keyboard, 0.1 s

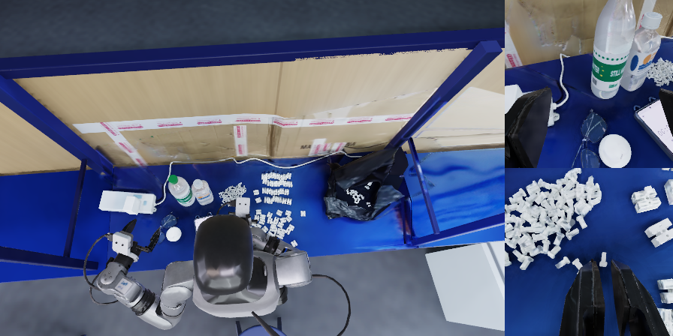R -34 1012 280, 5 69 72, 100 -1 -5, 10. L -334 844 174, 30 29 91, 95 -4 -30, 80. Camera 1026, 0 91 40, 100 0 0

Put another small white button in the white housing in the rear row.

R> d1 x1
